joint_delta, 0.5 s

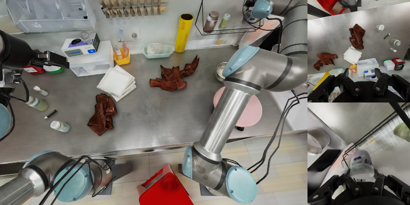R joints 66 -35 31 -124 -97 7, 934 -620 292, 51 -36 -78, 56 83 -1, 78. L joints 72 -126 113 -104 -82 -15, 375 357 415, 47 -1 -88, 3 100 0, 88. Camera 77 10 746, 43 1 -90, 1 -100 0

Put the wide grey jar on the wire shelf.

R502506524472499501460
